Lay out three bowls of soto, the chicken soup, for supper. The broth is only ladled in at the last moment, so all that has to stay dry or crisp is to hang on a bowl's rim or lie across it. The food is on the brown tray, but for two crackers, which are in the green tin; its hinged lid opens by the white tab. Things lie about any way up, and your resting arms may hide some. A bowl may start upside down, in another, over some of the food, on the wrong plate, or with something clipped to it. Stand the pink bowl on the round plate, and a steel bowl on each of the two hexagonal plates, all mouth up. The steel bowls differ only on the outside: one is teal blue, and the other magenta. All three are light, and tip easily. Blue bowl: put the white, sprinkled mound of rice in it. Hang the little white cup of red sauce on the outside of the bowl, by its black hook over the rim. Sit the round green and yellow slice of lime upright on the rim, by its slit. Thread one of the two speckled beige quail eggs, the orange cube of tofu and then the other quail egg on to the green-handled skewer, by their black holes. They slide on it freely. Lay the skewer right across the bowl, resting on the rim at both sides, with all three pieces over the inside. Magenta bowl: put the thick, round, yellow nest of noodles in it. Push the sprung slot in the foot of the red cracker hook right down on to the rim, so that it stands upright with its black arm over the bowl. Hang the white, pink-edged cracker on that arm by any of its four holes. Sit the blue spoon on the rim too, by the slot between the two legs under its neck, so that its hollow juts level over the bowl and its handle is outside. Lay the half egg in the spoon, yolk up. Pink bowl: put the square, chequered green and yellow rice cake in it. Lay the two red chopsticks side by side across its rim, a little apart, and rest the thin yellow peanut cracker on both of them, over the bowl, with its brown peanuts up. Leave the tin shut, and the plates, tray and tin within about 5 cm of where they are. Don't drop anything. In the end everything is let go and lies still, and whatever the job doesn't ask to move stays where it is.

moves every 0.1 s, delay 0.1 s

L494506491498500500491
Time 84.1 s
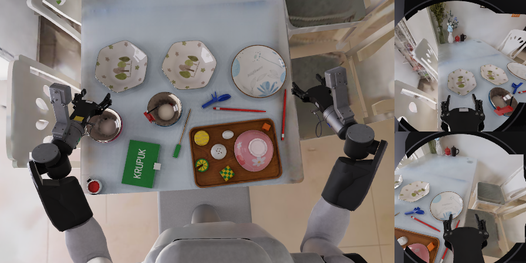C581 R582712329475557578594496533070e583706205 L421713318518558579598500478071e429703191

L487513481496500501491
L476522468494500502479
L471528459492500502483
L469530456491499503475
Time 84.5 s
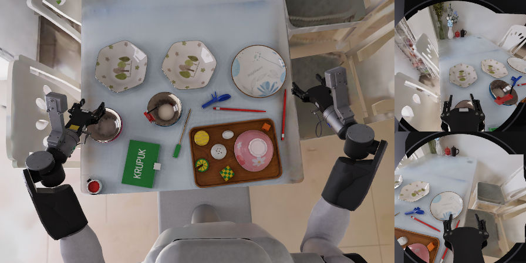C581 R582712329475557578594496533070e583706205 L414721307518564575597499478049e427701184

L470529458491499503483
L478522468493500502484
L484516477495500501492
L492508489
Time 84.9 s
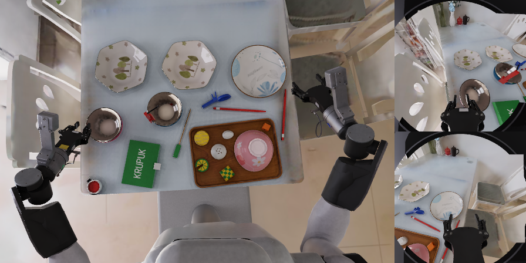C581 R582712329475557578594496533070e583706205 L405730294516571569597500478027e425697175

L496503496
hold
hold
L493506491498503501536
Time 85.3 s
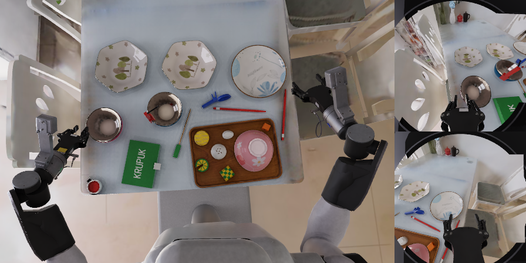C581 R582712329475557578594496533070e583706205 L404730293516572568598500478027e423695173

L486513484496505502536
L475523473493508503508
L470528466492511503490
L466530463491511503477
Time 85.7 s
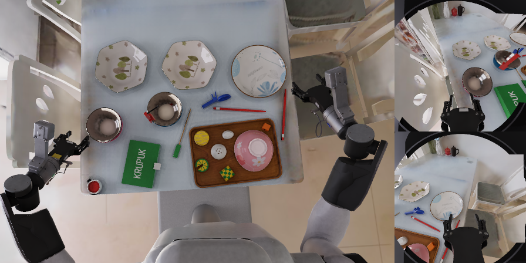C581 R582712329475557578594496533070e583706205 L396738284522577560594501465048e417690170

L468529464491511503484
L476522473494508503484
L482515481495505502492
L492508491497502501500e488487498
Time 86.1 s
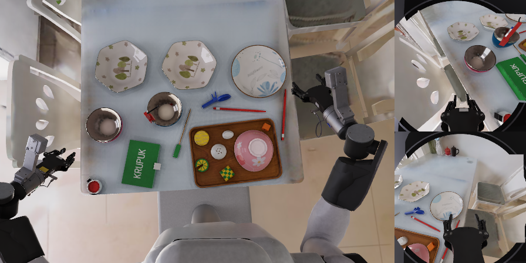C581 R582712329475557578594496533070e583706205 L387747272526582550589500454027e410683168

L496503497e491490497
L501502497
L502501499
hold
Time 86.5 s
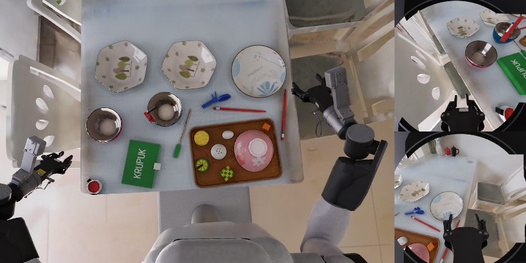C581 R582712329475557578594496533070e584705205 L385747272525583549589500454027e408681168

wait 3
R494500492497494496500
R488500483494489493500
R483500474490482488500
R478501468488478485500
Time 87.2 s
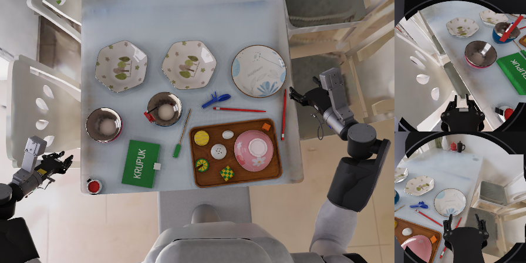C581 R577712322469565569588492547070e594701205 L386747272526583549589500454027e408681168

R479500466488476483500
R478502465487476484500
R479503465487477484500
R478503466488476484500e548444525
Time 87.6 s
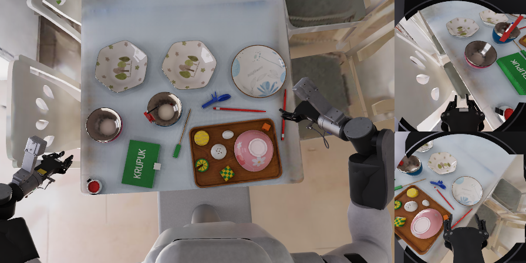C581 R568713307466583543564487576070e614686210 L386747272526583549589500454027e408681168

R479505466488476484500e541441531
R484508467489476482500
R480508467489476483500
R479508469489476484500
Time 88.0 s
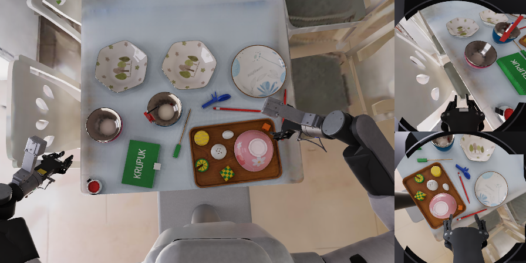C581 R558717292475596515531493595070e625667223 L386747272526583549589500454027e408681168

R479507471489476485500
R481507471489476484500e491451559
R486506477491480486500e487455552
R489504482493483488500e484462545
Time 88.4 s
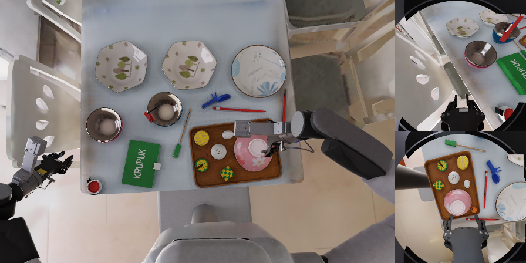C581 R550721279489599495503506600070e625654239 L386747272526583549589500454027e408681168

R496500495498491492500e489477526
R500497504502497497500
R501498503
hold
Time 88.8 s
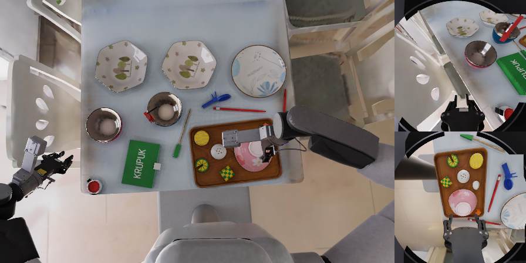C581 R549721278496600492495507600070e622647248 L386747272526583549589500454027e408681168

hold
L504508506
L508516512
L508516513
L507514513
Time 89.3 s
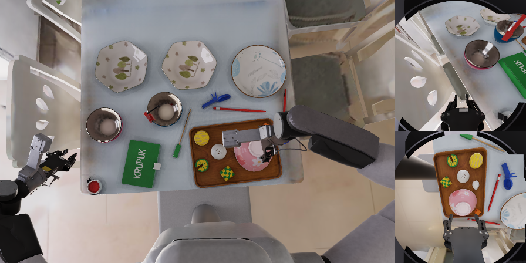C581 R549721278496600493495507600070e622647248 L388752275526583549589500453027e408683170

L505510510
L504507507
L503505505e497499504
L504505505e497499504
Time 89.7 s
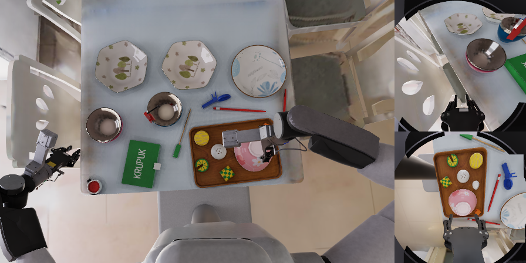C581 R549721278496600493495507600070e622647248 L389755278525583549589501455026e408684173

L504504504500501499484
L505503504501501499484
L503501503501501499481
L500501501500500500489
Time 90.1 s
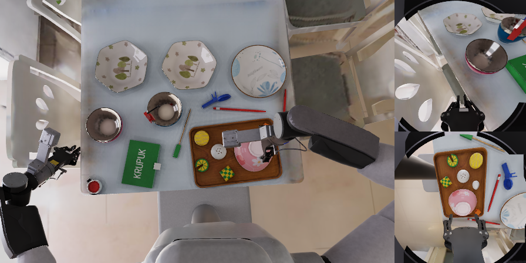C581 R549721278496600493495507600070e622647248 L390757279526583549588500453004e407684174

hold
hold
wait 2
R500511499499497500500
R500522499499494500500
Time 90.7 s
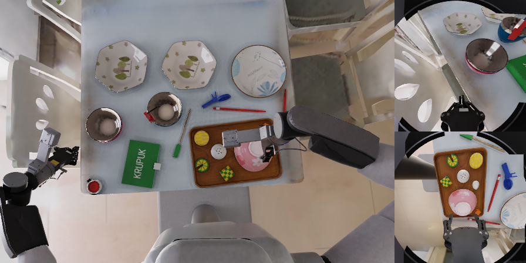C581 R549722278496600493493507600070e621648248 L390757279526583549589500454000e407684174

R500525497499496500500
R499522496
R499516497e497495505
R499512497e498491506
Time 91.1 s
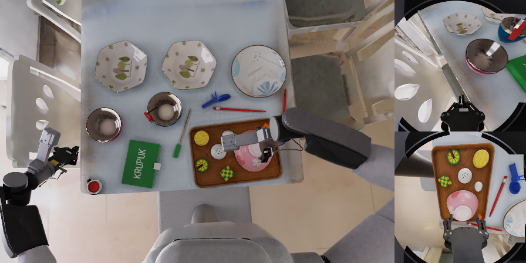C581 R548731277496600491490508599070e621650248 L390757279526583549589500454000e407684174

R502506502
R500505501
R499503500500500500492
R499501499499500500492
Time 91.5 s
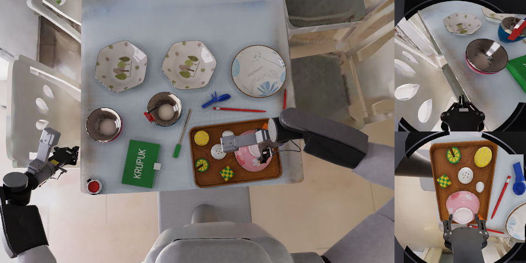C581 R549733277497600492490507599068e621647249 L390757279526583549589500453000e407684174

R500500500499500500460e498491505
R500500500500500500460e498489505
R501500502501500499460
R500500501500500499460
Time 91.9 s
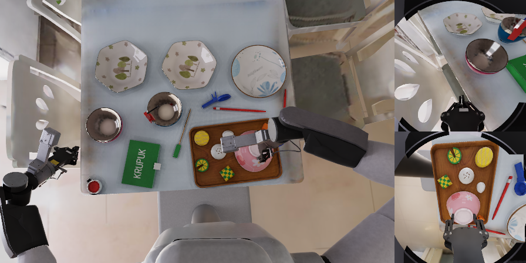C581 R549733277497600492490508599059e620646250 L390757279526583549589500454000e407684174

R500500501500500500460
hold
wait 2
R499488501 L512492501499504498540
R499475501 L524484501498508496540
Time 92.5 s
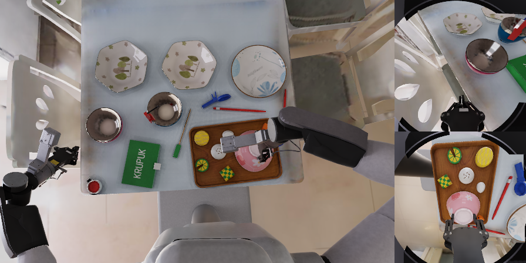C581 R549732277497600491489509599059e620644250 L391756279527583548588499453009e406684174

R490466516501498508490 L541473503498514494540
R482463529501496515490 L568464503497521489525
R500500500500500500490 L500500500500500500515
R500500500500500500490 L500500500500500500506
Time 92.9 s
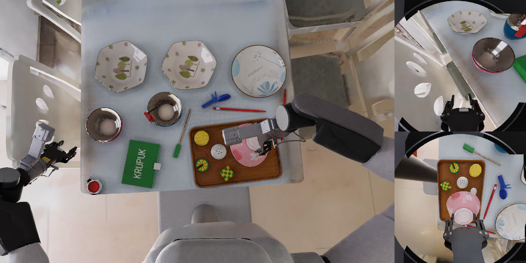C581 R546722283490599493488505599059e622642249 L383755278521586546589503455050e404682176

R493496497497497504490 L500494505
R498493509 L494499501
hold
hold
